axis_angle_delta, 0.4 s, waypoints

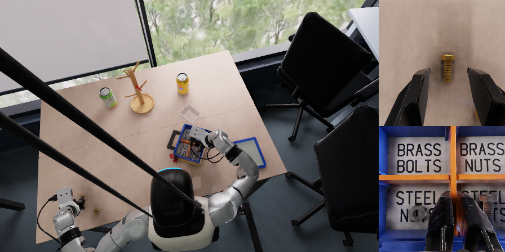R 321 -93 61, 23 54 -81, 91 -42 -2, 5. L 129 426 58, 55 13 -82, 22 -98 -1, 38. Camera -87 -39 1041, 46 -3 -89, -11 -99 -2

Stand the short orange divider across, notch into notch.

right position: -0.1 0.1 -0.7; rotation: -0.62 -0.47 0.63 0.9; gripper: 0.0
left position: 0.0 0.0 0.0; rotation: -0.02 0.93 -0.37 0.1; gripper: 3.8
